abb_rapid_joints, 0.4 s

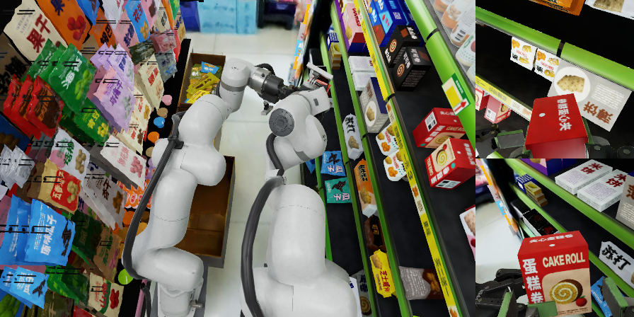R joints -27 -40 24 -142 -29 159 54, 537 -249 -99, 77 -42 -48, -49 -87 -4, 88. L joints -16 39 -1 -67 -85 78 -99, 567 -246 -165, -50 -87 -2, 78 -43 -46, 45. Camera -170 -12 615, 52 1 -85, 4 -100 1
T_ROB_R: MoveAbsJ [-26.7,-39.7,23.8,-141.5,-29.0,158.7,54.0], vmax, fine, tool0;
T_ROB_R: g_MoveTo 87.6;
T_ROB_L: MoveAbsJ [-16.2,39.3,-0.8,-67.3,-84.7,78.3,-99.0], vmax, fine, tool0;
T_ROB_L: g_MoveTo 44.7;

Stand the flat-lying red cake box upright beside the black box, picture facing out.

T_ROB_R: MoveAbsJ [-29.8,-34.9,25.0,-139.4,-30.3,161.8,54.8], vmax, fine, tool0;
T_ROB_R: g_MoveTo 87.4;
T_ROB_L: g_MoveTo 4.8;
